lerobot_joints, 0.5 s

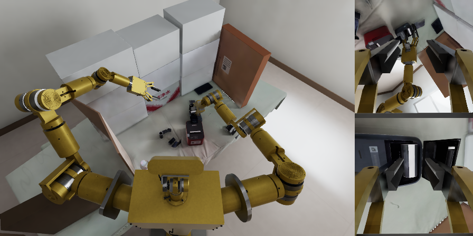R joints -23 86 52 -33 26 67 -71, 695 -124 62, 46 11 -88, 85 21 48, 36. L joints -66 72 89 -92 -24 -40 112, 573 129 390, 34 -56 -75, 90 -6 44, 44. Camera -193 -15 1255, 56 2 -83, 2 -100 -1
{"right_j1.pos": -23.4, "right_j2.pos": 85.9, "right_j3.pos": 52.2, "right_j4.pos": -33.2, "right_j5.pos": 25.8, "right_j6.pos": 66.6, "right_j7.pos": -71.2, "right_grip.pos": 39, "left_j1.pos": -65.6, "left_j2.pos": 72.1, "left_j3.pos": 89.5, "left_j4.pos": -92.3, "left_j5.pos": -23.6, "left_j6.pos": -39.5, "left_j7.pos": 112.3, "left_grip.pos": 49}

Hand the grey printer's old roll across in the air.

{"right_j1.pos": -22.0, "right_j2.pos": 84.7, "right_j3.pos": 51.6, "right_j4.pos": -37.5, "right_j5.pos": 27.3, "right_j6.pos": 72.6, "right_j7.pos": -69.7, "right_grip.pos": 39, "left_j1.pos": -65.6, "left_j2.pos": 72.1, "left_j3.pos": 89.5, "left_j4.pos": -92.3, "left_j5.pos": -23.6, "left_j6.pos": -39.5, "left_j7.pos": 112.3, "left_grip.pos": 50}
